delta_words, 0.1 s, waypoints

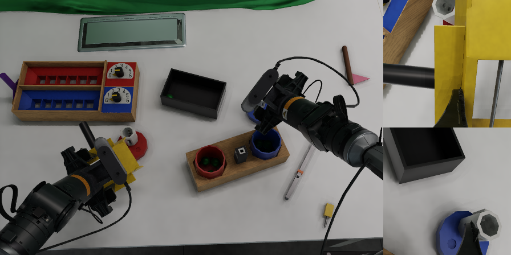R 136 735 389, -29 71 65, 60 -39 70, 55. L -215 744 219, 7 86 50, 51 40 -77, 65. Camera 858, -3 92 39, 100 4 0

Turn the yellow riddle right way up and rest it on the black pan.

R left 16 up 38 near 23 tipaway 22 ccw 25 tipright 12 open 1 L right 82 up 44 away 19 tipaway 26 cw 24 tipright 9 close 13
